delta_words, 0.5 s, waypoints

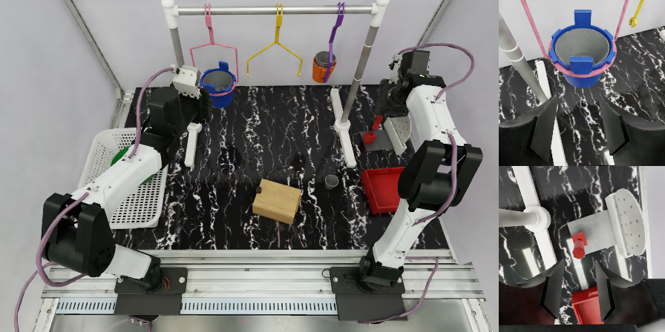R 418 680 598, 15 80 58, 98 -4 -21, 39. L -150 590 574, 32 19 93, 95 1 -32, 51. Camera 850, -2 86 51, 100 2 0

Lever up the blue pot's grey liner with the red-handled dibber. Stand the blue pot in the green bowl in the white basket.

R right 7 down 13 away 13 tipaway 1 ccw 3 tipleft 2 open 1 L right 0 tipaway 0 open 1
